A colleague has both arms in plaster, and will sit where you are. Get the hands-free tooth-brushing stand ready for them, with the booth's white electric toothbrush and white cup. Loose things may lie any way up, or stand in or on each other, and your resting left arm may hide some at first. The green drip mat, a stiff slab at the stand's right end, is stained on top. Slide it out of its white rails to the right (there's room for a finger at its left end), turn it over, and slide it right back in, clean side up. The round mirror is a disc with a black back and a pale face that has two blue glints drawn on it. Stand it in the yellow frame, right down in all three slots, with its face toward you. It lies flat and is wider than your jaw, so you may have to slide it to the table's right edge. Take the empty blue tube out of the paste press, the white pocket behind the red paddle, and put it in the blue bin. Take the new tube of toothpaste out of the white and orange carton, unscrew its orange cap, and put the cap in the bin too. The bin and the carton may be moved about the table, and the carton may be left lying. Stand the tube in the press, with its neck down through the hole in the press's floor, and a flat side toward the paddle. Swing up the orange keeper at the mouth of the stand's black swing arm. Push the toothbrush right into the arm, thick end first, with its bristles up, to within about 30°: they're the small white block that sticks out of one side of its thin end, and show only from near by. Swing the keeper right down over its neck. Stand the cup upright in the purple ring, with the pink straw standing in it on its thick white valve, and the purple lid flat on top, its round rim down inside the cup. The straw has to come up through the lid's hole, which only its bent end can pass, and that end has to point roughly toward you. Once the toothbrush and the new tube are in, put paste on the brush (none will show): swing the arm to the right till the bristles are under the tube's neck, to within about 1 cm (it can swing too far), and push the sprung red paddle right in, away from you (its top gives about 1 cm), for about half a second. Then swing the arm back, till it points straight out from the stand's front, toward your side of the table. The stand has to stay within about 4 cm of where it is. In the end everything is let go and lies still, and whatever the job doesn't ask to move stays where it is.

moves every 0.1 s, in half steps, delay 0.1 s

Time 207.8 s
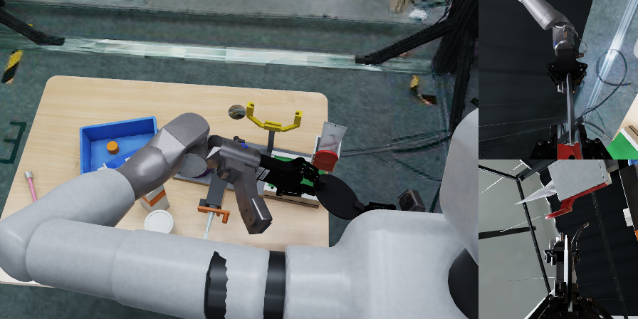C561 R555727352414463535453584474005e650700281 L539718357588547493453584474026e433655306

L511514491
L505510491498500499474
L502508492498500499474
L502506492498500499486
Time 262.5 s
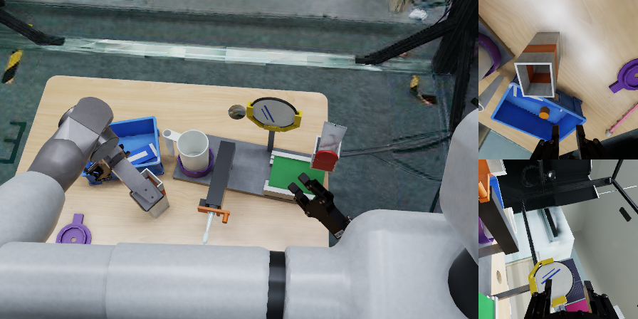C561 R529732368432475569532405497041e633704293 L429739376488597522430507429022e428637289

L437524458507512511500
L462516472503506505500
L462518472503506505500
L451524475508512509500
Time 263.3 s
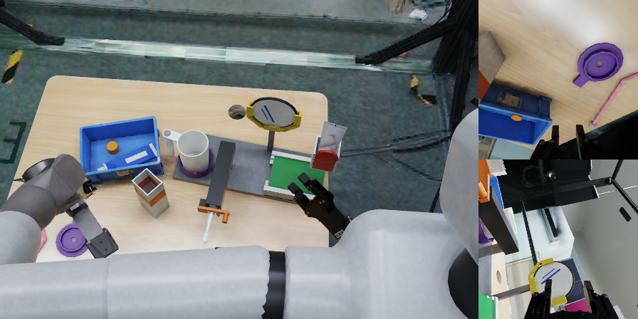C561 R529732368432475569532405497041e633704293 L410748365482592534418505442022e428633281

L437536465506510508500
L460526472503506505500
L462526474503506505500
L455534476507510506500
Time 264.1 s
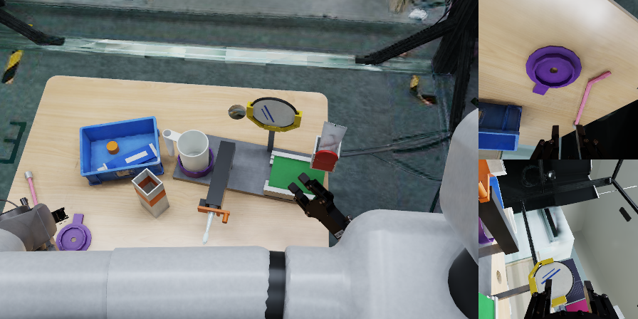C561 R529732368432475569532405497041e633704293 L393758357479587544411502454022e428635285

L472520481501506504500
L475518484501504504500
L481514488
L484512489501502502500
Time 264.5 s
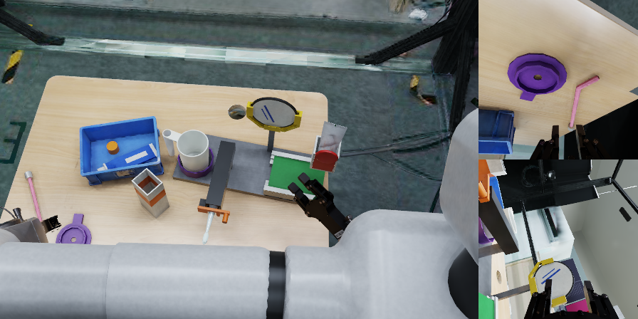C561 R529732368432475569532405497041e633704293 L389762354479586547410501457022e428636289

L486510492
L488510490499502502500
L488508492499504502500
L488508492
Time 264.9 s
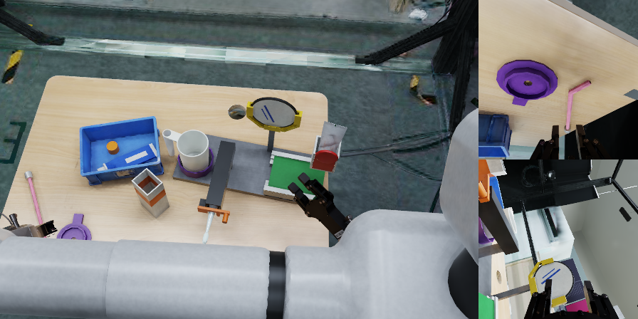C561 R529732368432475569532405497041e633704293 L386764353478585548409500459022e428638291

L492506493
L497502497
hold
hold
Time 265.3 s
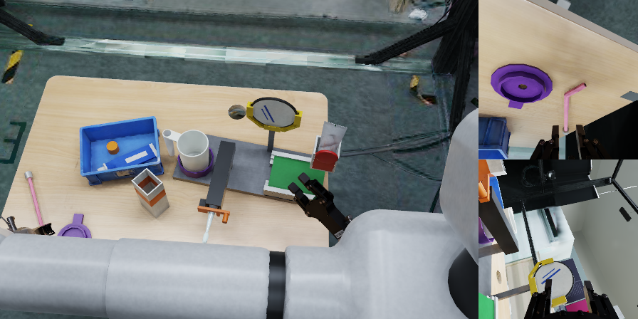C561 R529732368432475569532405497041e633704293 L385764352479585548409500460022e429639293

hold
L492520512
L489538524
L491542522
L490532512
L491524508
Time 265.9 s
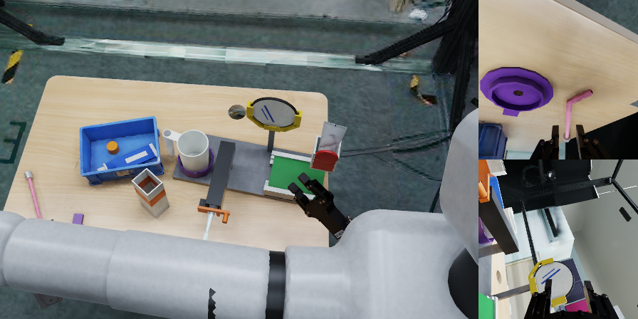C561 R529732368432475569532405497041e633704293 L384770356479585549409501459022e430644299

L493520508
L493518508
L494516507
L494514505
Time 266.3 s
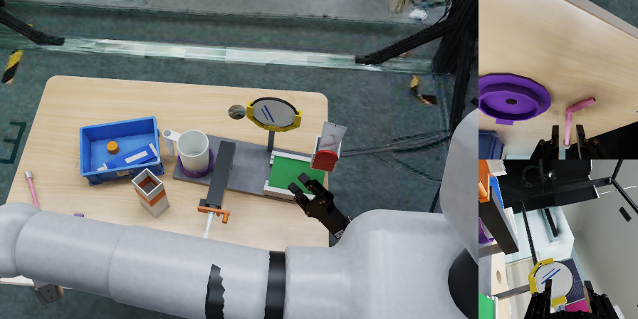C561 R529732368432475569532405497041e633704293 L382774359479585548409500459022e432649304

L497512503
L498512501
L500514500
L501510498
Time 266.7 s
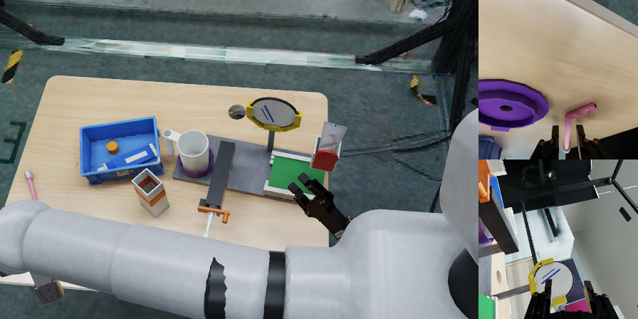C561 R529732368432475569532405497041e633704293 L382777359478585548409500459022e433652306

L500504500502502501478
L499500502502500501478
L500500500500500500489
L500500500500500500494
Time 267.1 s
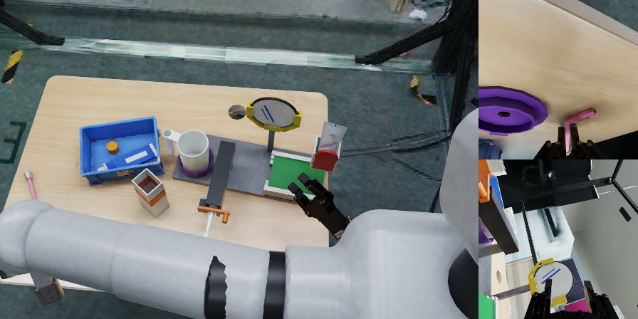C561 R529732368432475569532405497041e633704293 L382777359478585549408500460007e433653306

L501500502500500500494
L501500502500500500494
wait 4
L502484501
L502468501
L499444504
L500430506
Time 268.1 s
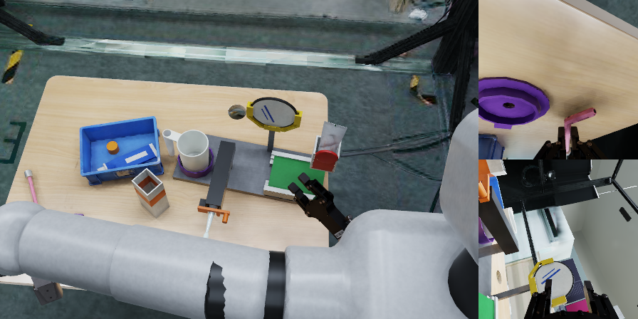C561 R529732368432475569532405497041e633704293 L382775359479585548408499461007e432650305

L503422511
L505418518507498498494
L503448518507498498494
L500478515504498499494
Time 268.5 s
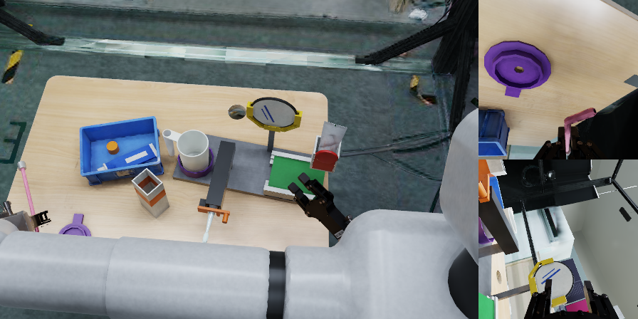C561 R529732368432475569532405497041e633704293 L383761358479585547408499461007e429639293

L502494509
L500494508
L498494506
L498496506
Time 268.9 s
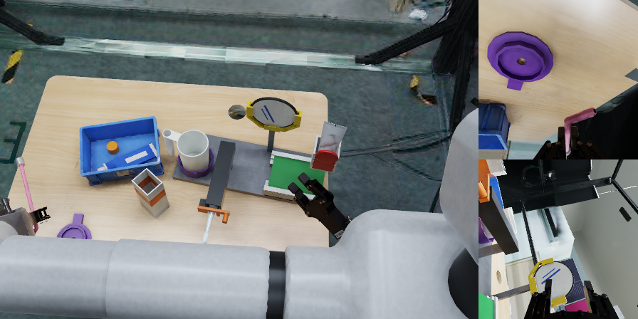C561 R529732368432475569532405497041e633704293 L383759359479585548408499460007e428638291

L496496505
L496496505
L499496504
L501496504
L498496506
L496496505
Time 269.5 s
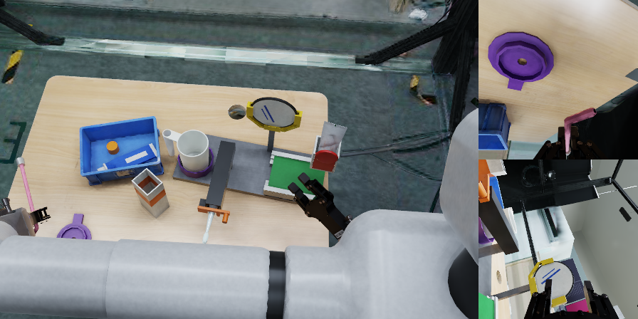C561 R529732368432475569532405497041e633704293 L383759359479585548408499460008e428638291

L498496506
L498496506
L498496506
L531466515498490487494
L561436526493482473494
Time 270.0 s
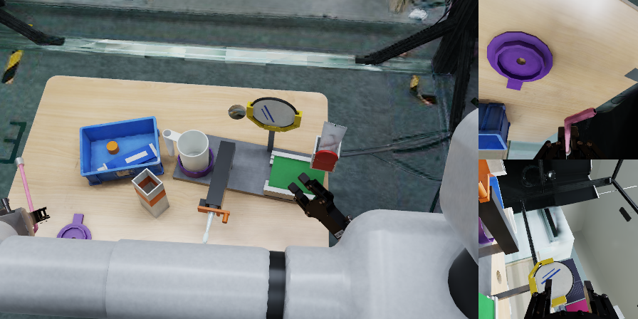C561 R529732368432475569532405497041e633704293 L383759359479585548408499460008e428638291

L574412545497478468494
L575410549497478468494
L574414547495480467494
L572418544495480469494
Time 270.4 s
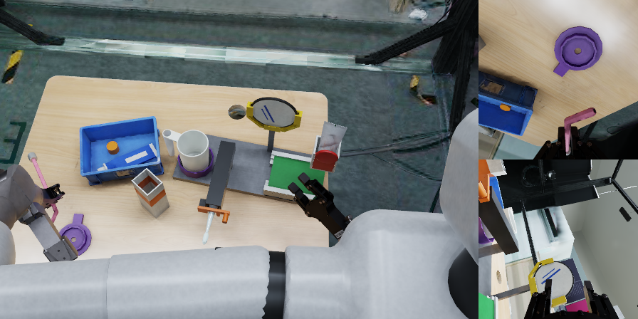C561 R529732368432475569532405497041e633704293 L399745363494593536418516444007e428634281

L569424543494480471494
L567430541493480469494
L563436540492480471494
L561442541492480471494
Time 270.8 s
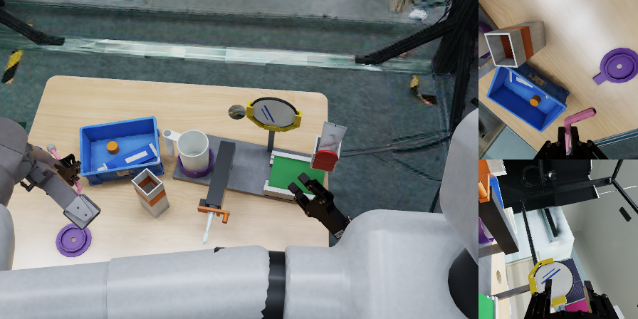C561 R529732368432475569532405497041e633704293 L414732369510595529434528430007e428634281

L561448539492480471494
L558452538491480472494
L558456538490480472494
L555458539490480470494
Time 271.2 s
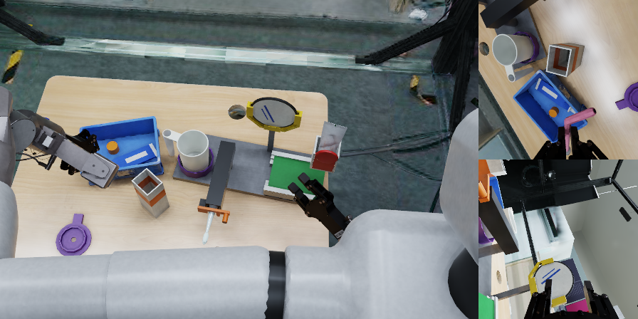C561 R529732368432475569532405497041e633704293 L427722375527593524453535419007e428635285

L530474526494488484494
L528478525494486484494
L545472530489480474494
L554470537488480471494
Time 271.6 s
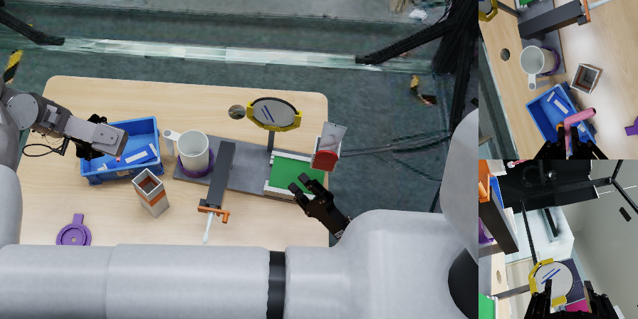C561 R529732368432475569532405497041e633704293 L435718379538590522466535413007e428636289

L552472536488478471494
L552474536488478471494
L550478536488478471494
L550482536488478471494
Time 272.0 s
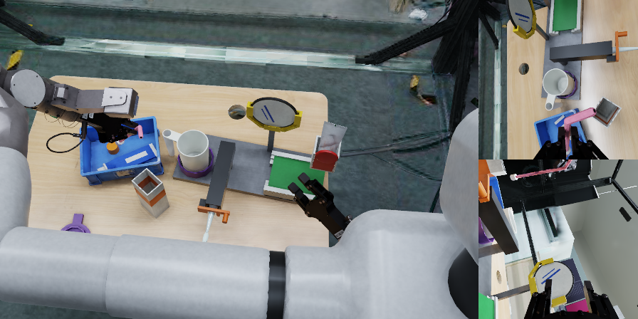C561 R529732368432475569532405497041e633704293 L448711387556580521491531405007e429638297

L549488531486480471494
L548492529484480470494
L545496526483478472494
L525502514490488485494
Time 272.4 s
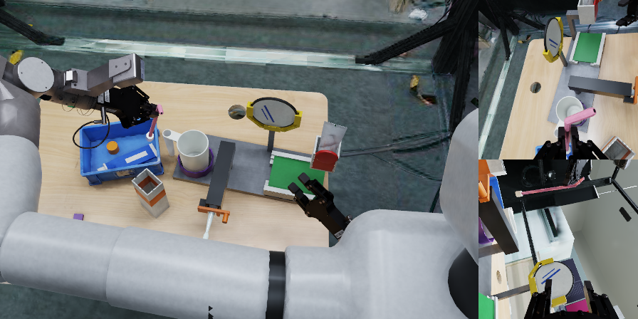C561 R529732368432475569532405497041e633704293 L459707395569568523512521403007e430639302

L523504513491490487494
L528500517489486482494
L528502517489486482494
L512506508493492489494e503514505
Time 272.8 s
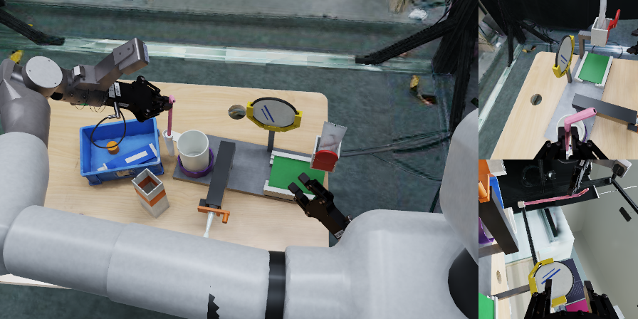C561 R529732368432475569532405497041e633704293 L465706398575561526522513403007e431640304

L509508505494494492494e501514502
L513500512495492490494
L515498513497492491494
L513496512496494493494
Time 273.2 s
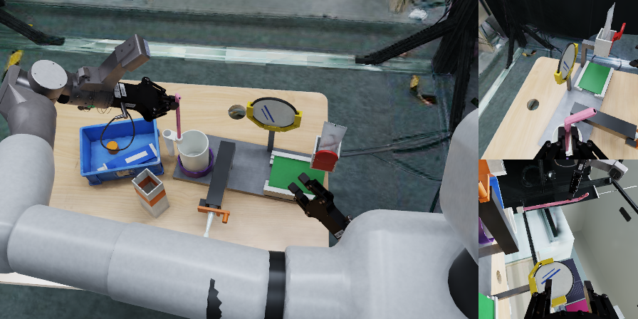C561 R529732368432475569532405497041e633704293 L467707399578557526527507404007e431642305

L512496510496494493494
L511496512497494491494
L511496512496494493494
L507498506497496495494
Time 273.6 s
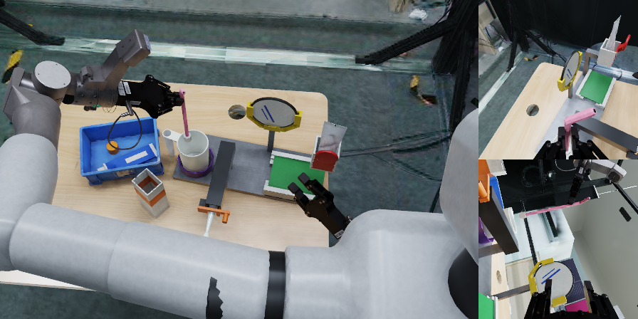C561 R529732368432475569532405497041e633704293 L470706401580553528531503405008e431643306

L503498505
hold
hold
hold
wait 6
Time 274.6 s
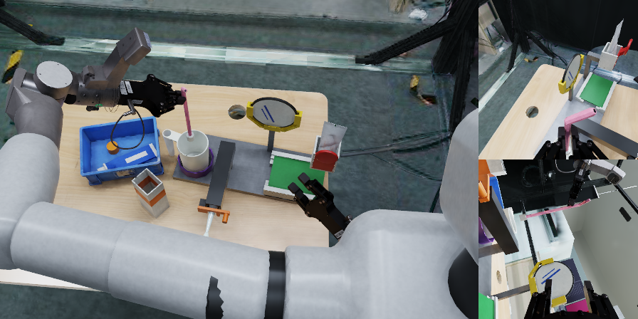C561 R529732368432475569532405497041e633704293 L471706402581552529533501406008e432643308

L500530500500504500494
L502560501500508500494
L503568497496508501494
L500574492496506501494
L498570493498506501494
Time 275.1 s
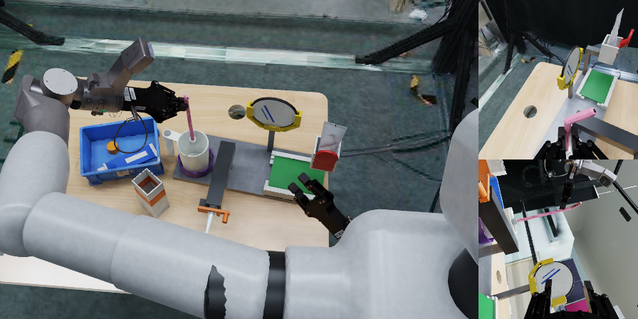C561 R529732368432475569532405497041e633704293 L471715403582551526529502404008e434647313

L498560491495506503494
L498548493
L498544493498504501494
L498542491
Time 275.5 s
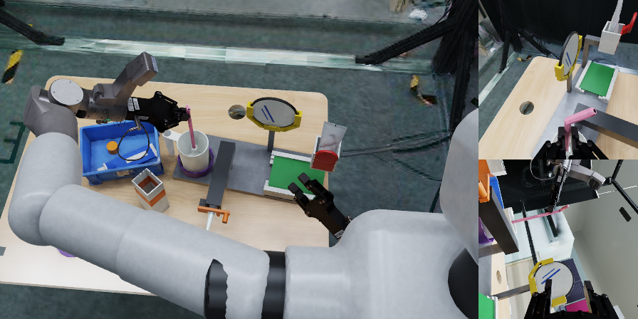C561 R529732368432475569532405497041e633704293 L471725403583551523526502403008e438652318

L498534493
L498528493498502501494
L498524493
L500520494
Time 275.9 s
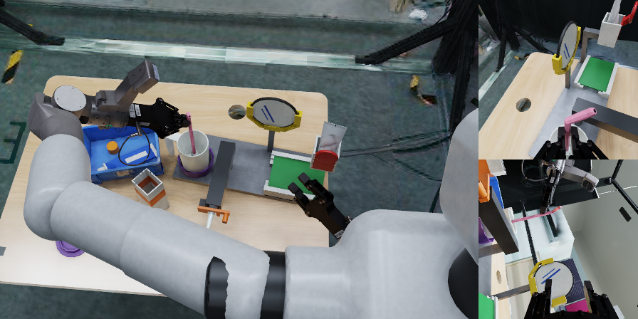C561 R529732368432475569532405497041e633704293 L471730403583552522525501403008e440656321

L498518493
L500518494
L500518494
L500518494
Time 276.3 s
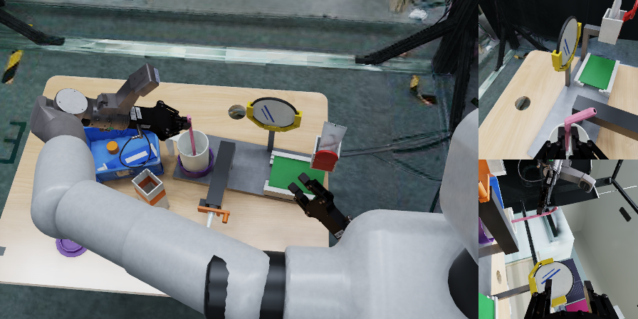C561 R529732368432475569532405497041e633704293 L471732403583552522525501403008e441657322

L498512493
L498508493
L500506494
L500506494
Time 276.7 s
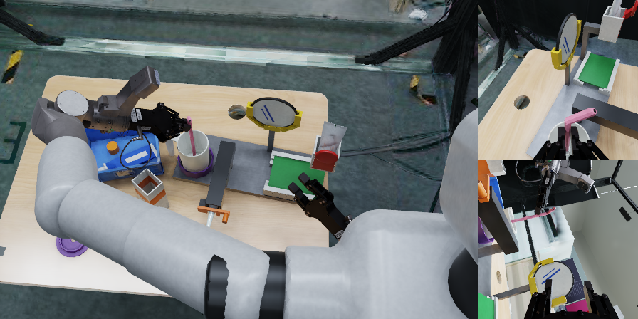C561 R529732368432475569532405497041e633704293 L471734403583552522525501403008e442658323

L500504494
L500504494
L499504496e504498507
L497504495e506500508
L497506495
L497506495
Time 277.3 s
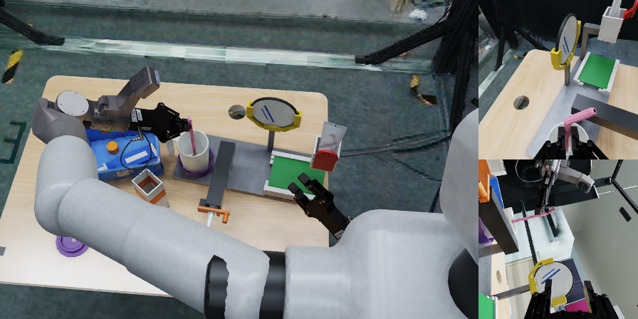C561 R529732368432475569532405497041e633704293 L471734403583551522525501403008e442658323

L497504495
L499504496
L500504494
L500504494
L497504495
L497506495
L497506495
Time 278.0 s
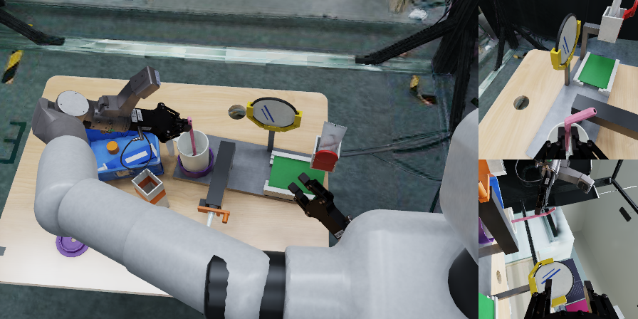C561 R529732368432475569532405497041e633704293 L471734403583552522525501403008e442658323

L499504496
L499504496
L500508494
L500510494
L500508494
L499506496
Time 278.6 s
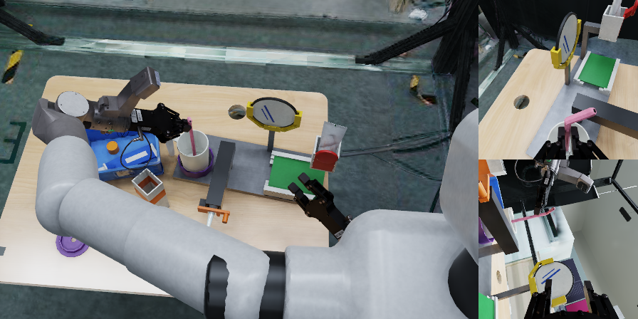C561 R529732368432475569532405497041e633704293 L471734403583552522525501403008e442658323

L499506496
L500504494
L500504494
L498504493
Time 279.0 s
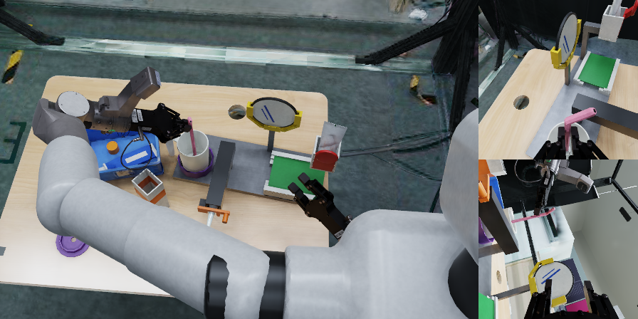C561 R529732368432475569532405497041e633704293 L471734403583552522525501403008e443658323

L497506495
L497506495
L498504493
L500504494
L500504494e505504506
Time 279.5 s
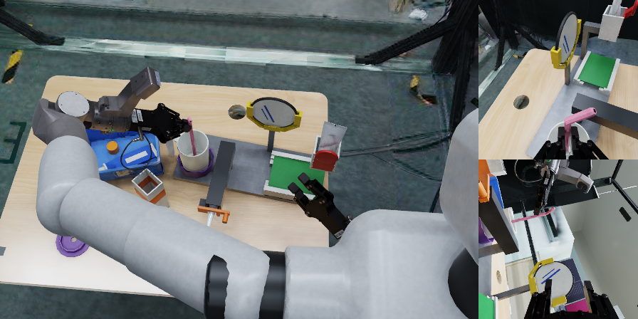C561 R529732368432475569532405497041e633704293 L471734403583552522525501403008e443658323

L497504495
L497506495e505504506
L497506495
L500504494
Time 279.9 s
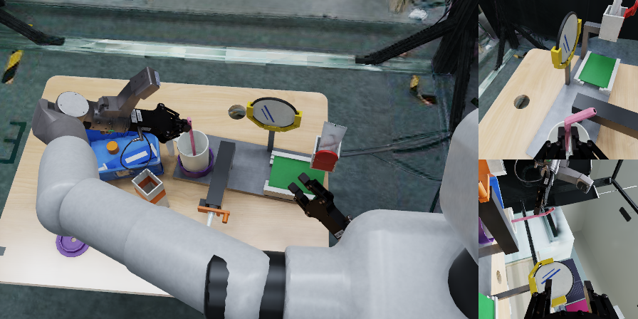C561 R529732368432475569532405497041e633704293 L471734403583552522525501403008e442658323

L500504494498504499524
L500504494498502499524
L499506498499500502519
L497504495
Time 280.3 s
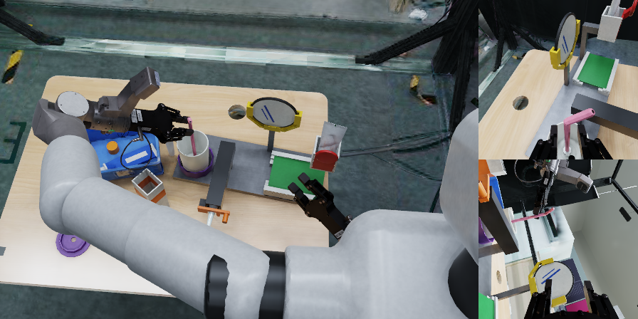C561 R529732368432475569532405497041e633704293 L471734403583551521524501403028e443659324

L497504495
L497504495
L497504495
L473490486497498503500
L449476476498496506500
L435466472498494506500
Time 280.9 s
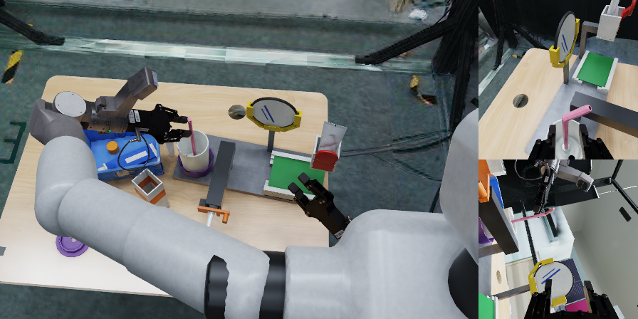C561 R529732368432475569532405497041e633704293 L468733402582552522525501403030e441657322

L462480480
L477496472499486512500
L481504457496474520500
L483500439496472522500
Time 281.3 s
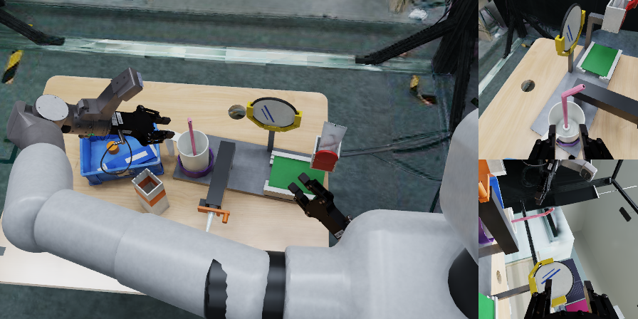C561 R529732368432475569532405497041e633704293 L460730398576559529534503406030e435650313

L490504441496472522500
L495504440494472521506
L495506440494472521506
L492508443496472522505
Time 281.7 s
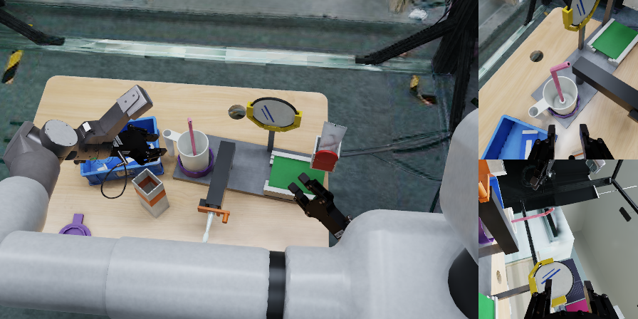C561 R529732368432475569532405497041e633704293 L456731389559570541552507415032e429638294

L492510443494470521500
L484516441492468521500
L479518444490470518500
L470526445489468516500
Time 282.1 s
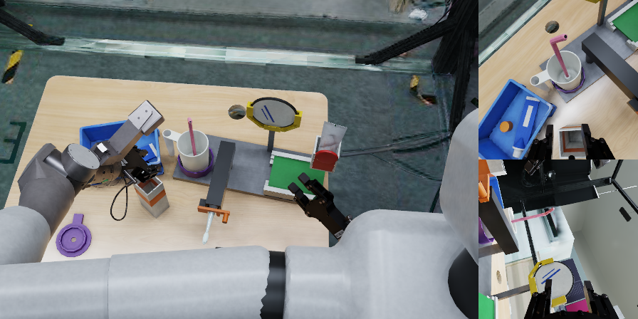C561 R529732368432475569532405497041e633704293 L451733378532580551570516430037e429630280

L465530450487466515500
L456536451485468510505
L449536460486468506505
L462528472490478505500
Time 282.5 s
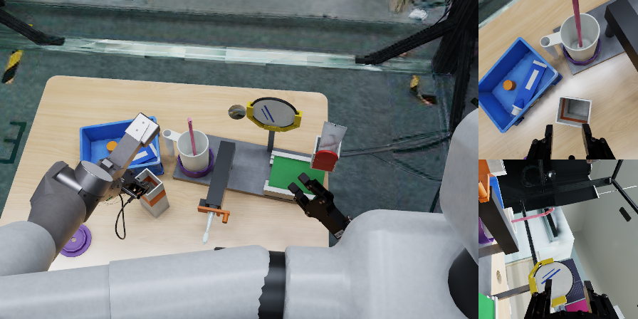C561 R529732368432475569532405497041e633704293 L442738370512586549584518448039e429627276

L461530476489482503500
L451536477487476500500
L448534478489476501500
L449536481488480499500
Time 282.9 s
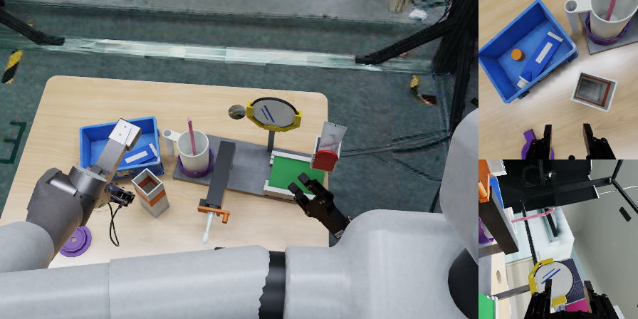C561 R529732368432475569532405497041e633704293 L433743366503589545591516462041e429628277

L442540483487478496500e497508530
L438542486487476496500
L436538491489478495500
L437538496490480493500
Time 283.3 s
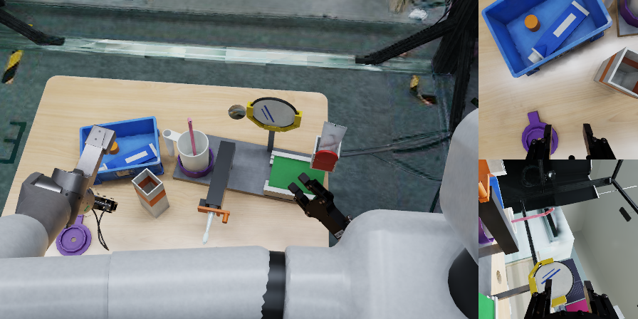C561 R529732368432475569532405497041e633704293 L422751363499593537597510476041e429631283

L437536494489480495500
L457530489490486497500
L465526490490490497500
L467526490491490495500
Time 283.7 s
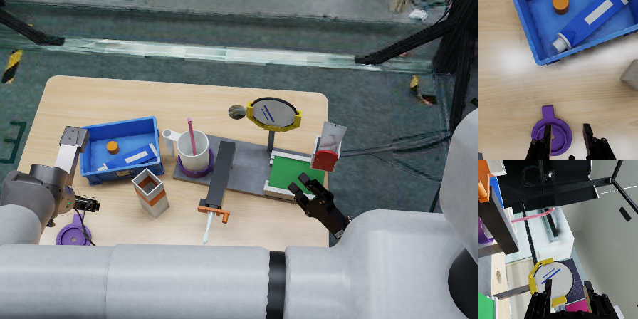C561 R529732368432475569532405497041e633704293 L411757364499595531599505487041e428635288

L467522492493490496500
L474520490494492498500
L480516490494492498500
L484514489495494496500
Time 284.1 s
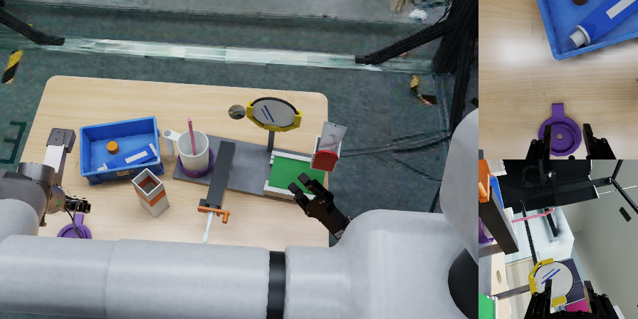C561 R529732368432475569532405497041e633704293 L406760363500596528600502494041e428638292

L486512492
L486512492496496499500
L488514492496496499500
L488512492496496499500
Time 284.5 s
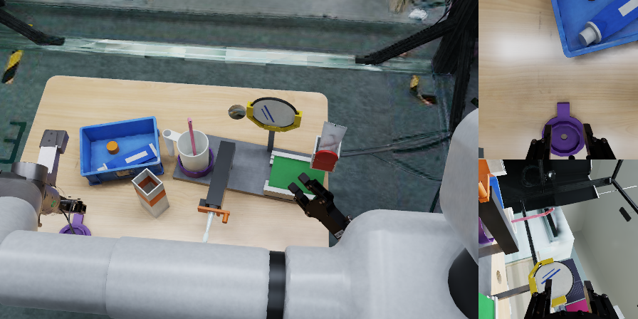C561 R529732368432475569532405497041e633704293 L403762363500596526600501497041e429639294

L492510491
L497506491
L500506492
L500504492
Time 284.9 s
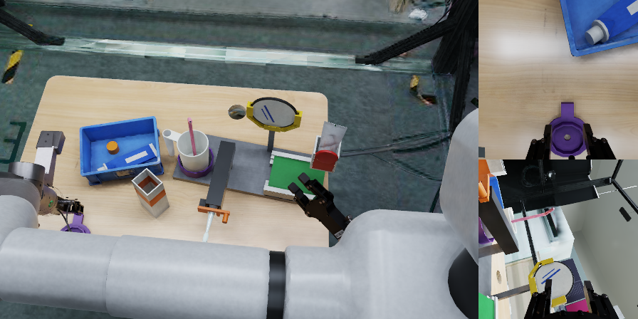C561 R529732368432475569532405497041e633704293 L401763363500597526600500498041e429640295

L500504492
L500504492
L500504492
L500504492
L501502496
L501502498
hold
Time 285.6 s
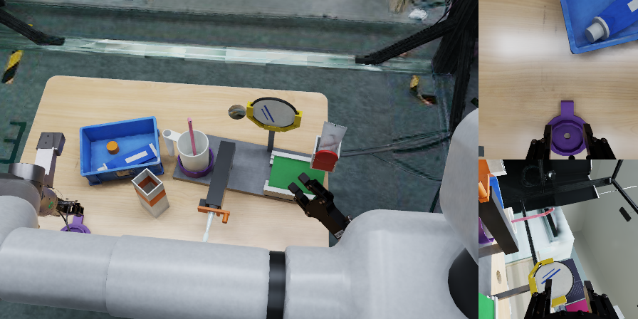C561 R529732368432475569532405497041e633704293 L401763362500597525600500498041e429641296

hold
L501524502
L502544507498504499500
L505548506498506499500
L501534504
L499528502
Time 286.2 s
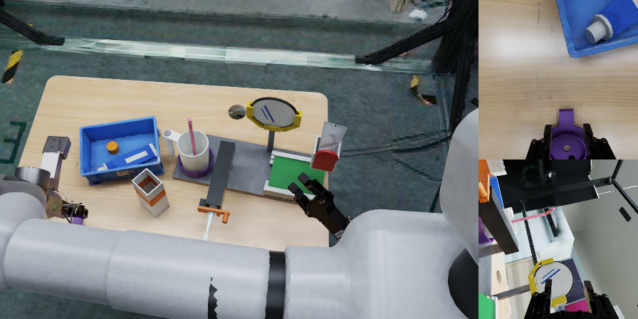C561 R529732368432475569532405497041e633704293 L402770364501597525600500496041e430645301

L499524504
L501520504
L499516504
L499516502
